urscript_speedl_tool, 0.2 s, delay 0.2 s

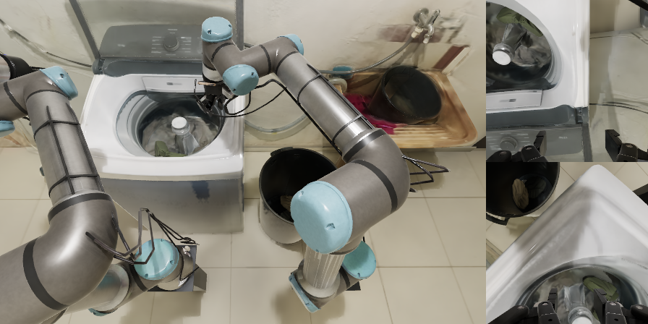R -93 683 599, -11 99 5, -72 -5 -69, 44. L -563 539 602, 7 71 70, -99 0 10, 69. Camera 1681, 1 87 49, 100 -1 0

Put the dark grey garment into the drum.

speedl(in_tool([0.094, -0.068, -0.108, -0.03, -0.05, -0.13]), a=5) # right
rq_move(127) # right
speedl(in_tool([0.000, 0.000, 0.000, 0.00, 0.00, 0.00]), a=5) # left
rq_move(52) # left
